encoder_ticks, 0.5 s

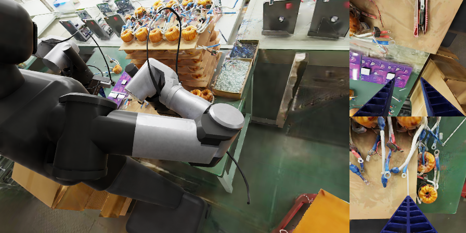R joints -32 -56 41 -141 -53 104 -20, 227 -194 119, 13 -1 -99, 6 -100 2, 1. L joints -84 77 -81 -141 88 79 74, 202 204 184, -9 4 -100, -93 -35 7, 51. Camera -40 -526 746, 36 47 -81, 39 -86 -33
1681,1416,2509,441,1450,3232,1822,1,1089,2925,1129,443,3054,2946,2892,51

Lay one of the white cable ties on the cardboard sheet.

1721,1456,2559,393,1521,3248,1855,0,1089,2925,1129,443,3054,2946,2892,52
